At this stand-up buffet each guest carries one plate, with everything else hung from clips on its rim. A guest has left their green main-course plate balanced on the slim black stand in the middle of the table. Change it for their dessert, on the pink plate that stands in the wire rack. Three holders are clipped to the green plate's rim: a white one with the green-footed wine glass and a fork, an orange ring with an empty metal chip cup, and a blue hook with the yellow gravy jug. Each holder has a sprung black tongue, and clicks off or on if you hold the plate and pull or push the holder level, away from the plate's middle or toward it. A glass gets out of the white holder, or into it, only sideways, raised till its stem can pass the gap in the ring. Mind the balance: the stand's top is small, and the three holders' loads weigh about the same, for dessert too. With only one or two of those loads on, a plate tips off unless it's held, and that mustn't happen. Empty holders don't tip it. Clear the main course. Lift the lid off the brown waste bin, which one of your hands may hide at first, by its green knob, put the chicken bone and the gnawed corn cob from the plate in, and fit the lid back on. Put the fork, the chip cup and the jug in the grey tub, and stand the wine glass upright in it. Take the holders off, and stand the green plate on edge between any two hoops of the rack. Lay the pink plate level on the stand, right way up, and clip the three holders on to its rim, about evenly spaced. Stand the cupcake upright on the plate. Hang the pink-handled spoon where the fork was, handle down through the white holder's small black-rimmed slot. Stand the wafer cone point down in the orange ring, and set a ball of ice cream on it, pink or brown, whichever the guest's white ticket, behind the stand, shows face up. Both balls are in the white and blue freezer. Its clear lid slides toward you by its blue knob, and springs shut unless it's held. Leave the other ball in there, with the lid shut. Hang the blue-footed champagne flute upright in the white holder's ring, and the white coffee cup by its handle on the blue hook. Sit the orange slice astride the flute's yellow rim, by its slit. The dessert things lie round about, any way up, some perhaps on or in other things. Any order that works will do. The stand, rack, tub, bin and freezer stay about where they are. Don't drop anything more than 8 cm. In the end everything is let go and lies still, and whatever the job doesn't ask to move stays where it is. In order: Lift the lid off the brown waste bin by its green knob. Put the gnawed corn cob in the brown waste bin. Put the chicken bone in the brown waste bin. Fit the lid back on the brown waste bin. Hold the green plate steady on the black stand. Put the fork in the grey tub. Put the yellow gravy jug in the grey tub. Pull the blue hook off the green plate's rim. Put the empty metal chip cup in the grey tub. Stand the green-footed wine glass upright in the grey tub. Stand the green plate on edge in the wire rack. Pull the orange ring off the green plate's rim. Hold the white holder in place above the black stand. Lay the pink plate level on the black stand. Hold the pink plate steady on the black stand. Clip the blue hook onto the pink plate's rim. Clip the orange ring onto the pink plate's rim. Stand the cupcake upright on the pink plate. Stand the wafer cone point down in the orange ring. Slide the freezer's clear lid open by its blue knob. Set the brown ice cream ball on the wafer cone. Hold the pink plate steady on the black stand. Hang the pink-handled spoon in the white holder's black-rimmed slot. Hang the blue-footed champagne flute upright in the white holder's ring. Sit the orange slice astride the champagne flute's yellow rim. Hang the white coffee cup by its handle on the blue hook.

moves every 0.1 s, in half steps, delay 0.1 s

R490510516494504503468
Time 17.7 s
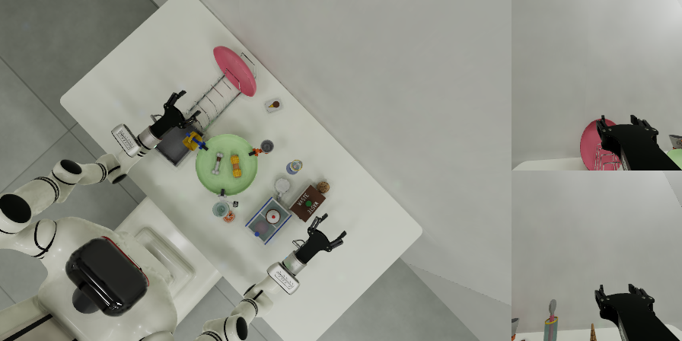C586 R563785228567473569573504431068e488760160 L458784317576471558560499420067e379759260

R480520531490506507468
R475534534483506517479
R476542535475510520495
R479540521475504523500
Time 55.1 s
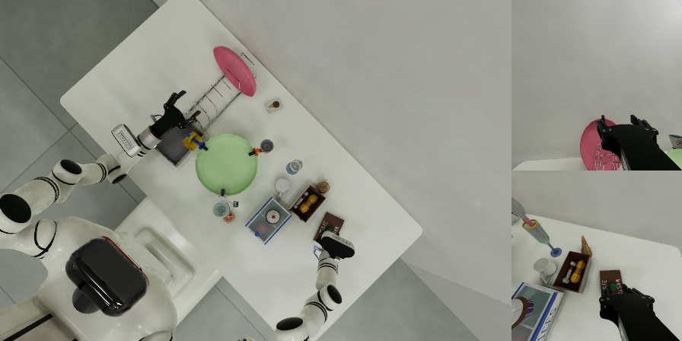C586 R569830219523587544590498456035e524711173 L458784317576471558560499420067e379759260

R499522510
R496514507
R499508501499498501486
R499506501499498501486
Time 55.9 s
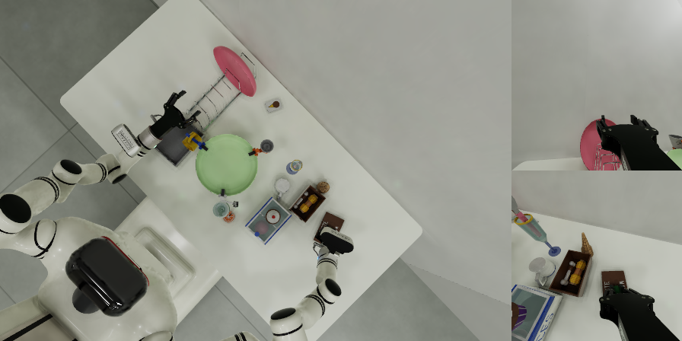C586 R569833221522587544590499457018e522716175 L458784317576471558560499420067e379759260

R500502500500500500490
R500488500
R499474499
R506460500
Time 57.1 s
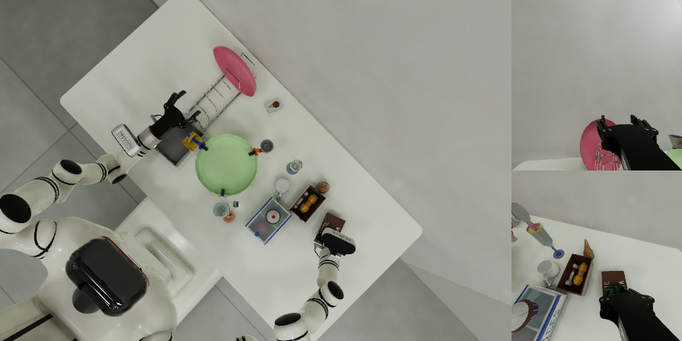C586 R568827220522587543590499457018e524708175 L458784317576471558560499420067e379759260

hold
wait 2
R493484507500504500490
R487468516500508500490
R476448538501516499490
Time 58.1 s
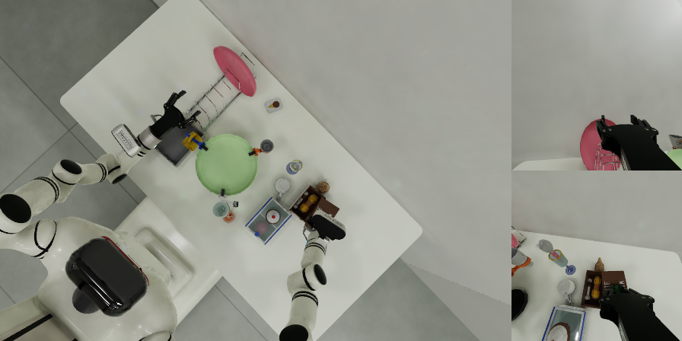C586 R559815233528587541583500444018e525698172 L458784317576471558560499420067e379759260

R479504513496508499490
R475502520497504500490e494504520
R480500520499506499490
R479498524
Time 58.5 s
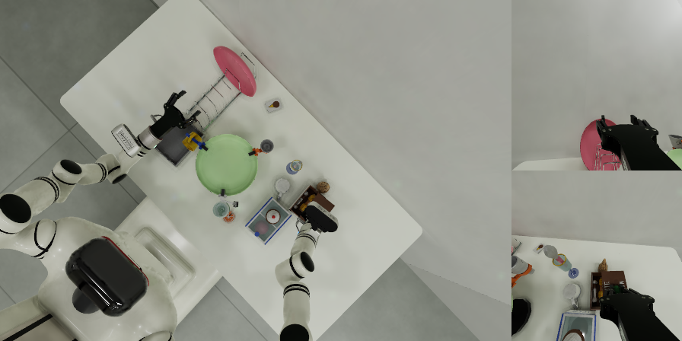C586 R555815237531587538578499438018e525700172 L458784317576471558560499420067e379759260

R483500517500502500490
R487500513
R486500514500502500490
R487500513
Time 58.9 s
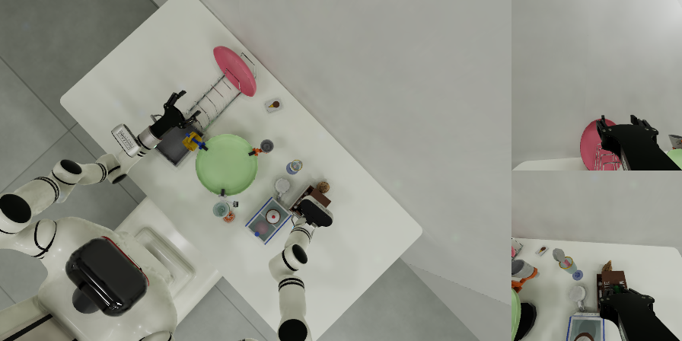C586 R552814240532587537577499436018e524701175 L458784317576471558560499420067e379759260

R487500513500502500490
R487500513
R492500508
R496500504
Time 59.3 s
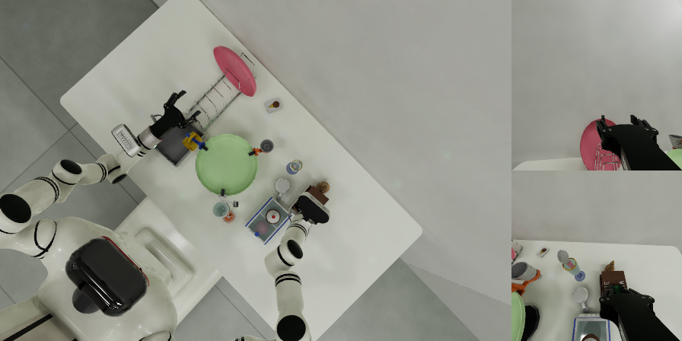C586 R550814242533587536576499435018e523702176 L458784317576471558560499420067e379759260

hold
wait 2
R499506501
R501510501
R501516501
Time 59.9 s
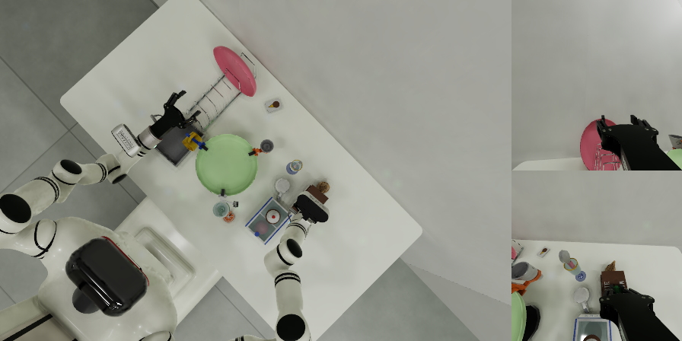C586 R550814243533587537576499435018e523703177 L458784317576471558560499420067e379759260

R500522500
R499526499
R497526497
R497520497
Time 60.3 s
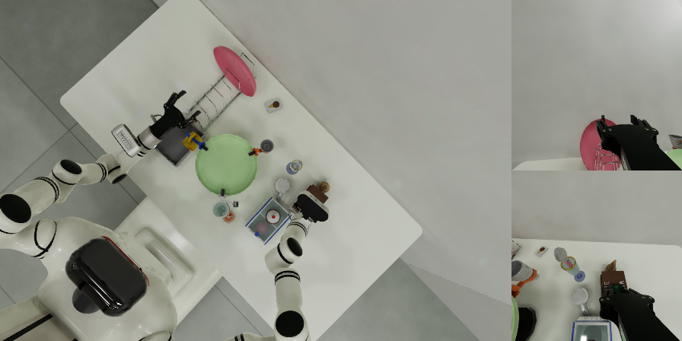C586 R551819243533587537576498435018e523706178 L458784317576471558560499420067e379759260

R496514499
R497510500
R499510499
R497508497500500500514
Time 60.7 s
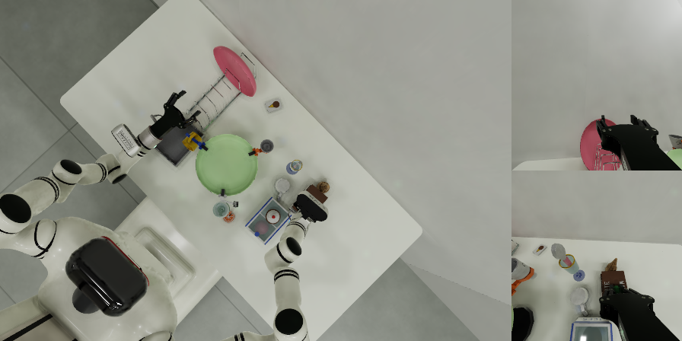C586 R551820243533587537576498435018e523708178 L458784317576471558560499420067e379759260

R496506496499500499512
R497504497499500499509
hold
hold
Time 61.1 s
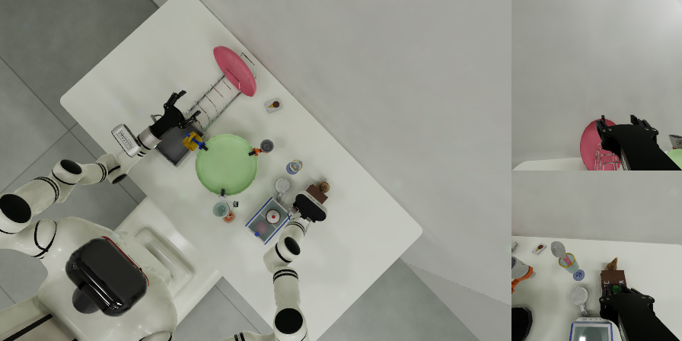C586 R550821243534587537576498435029e523708178 L458784317576471558560499420067e379759260

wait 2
R494488494
R492474489
R494466486
R497462486
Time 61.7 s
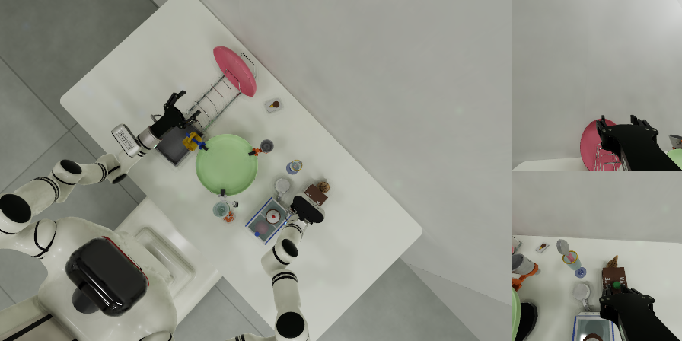C586 R548819241533587536576498435029e523706176 L458784317576471558560499420067e379759260

R501476493
R507490499
R506496500
R503496500
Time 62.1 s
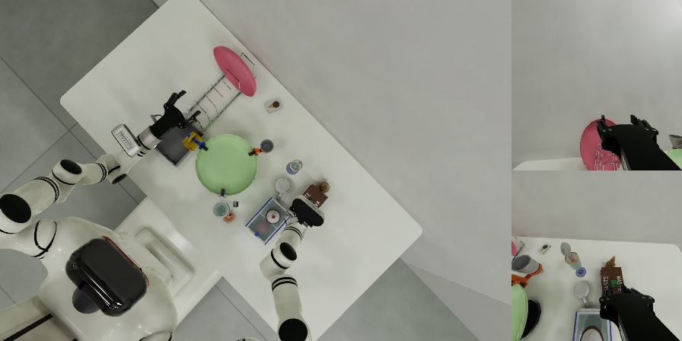C586 R547815240533587536576498435029e524703174 L458784317576471558560499420067e379759260

R503496500
R504496501
hold
hold
hold
